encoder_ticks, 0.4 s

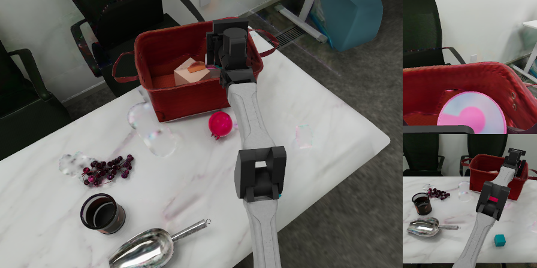R joints -49 156 150 -11 0 0, 482 -549 135, 63 -72 -30, -75 -66 1, 68. Camera 170 19 771, 27 -39 -88, -82 -57 0
1495,3828,3756,1919,2051,2043,68

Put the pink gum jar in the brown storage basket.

1493,3829,3760,1911,2044,2043,74
